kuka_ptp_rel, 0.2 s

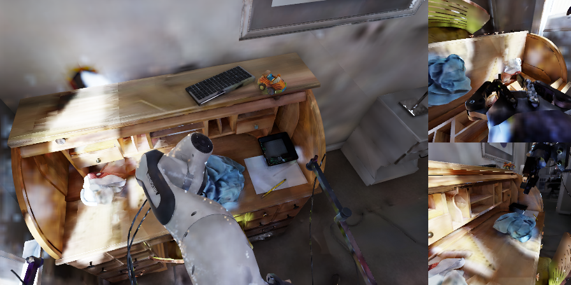R joints 9 -11 -5 -135 39 136 -12, 533 123 519, 23 48 -84, 9 85 51, 45. Camera 67 37 1334, 57 -17 -80, -27 -96 1

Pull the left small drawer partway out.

PTP_REL {A1 1.74, A2 2.57, A3 0.69, A4 0.89, A5 5.79, A6 3.98, A7 -3.17}
GRIP(45.0)
